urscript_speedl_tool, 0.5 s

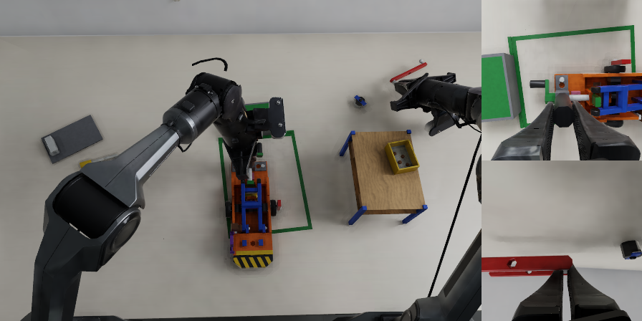R 381 806 548, -35 68 65, -88 0 -47, 5. L 20 750 352, 26 97 1, 4 0 -100, 22. Camera 850, 0 91 41, 100 0 0

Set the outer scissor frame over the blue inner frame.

speedl(in_tool([-0.195, -0.021, -0.104, 0.28, -0.41, 0.47]), a=5) # right
rq_move(255) # right
speedl(in_tool([0.000, 0.000, 0.000, 0.00, 0.00, 0.00]), a=5) # left
rq_move(255) # left
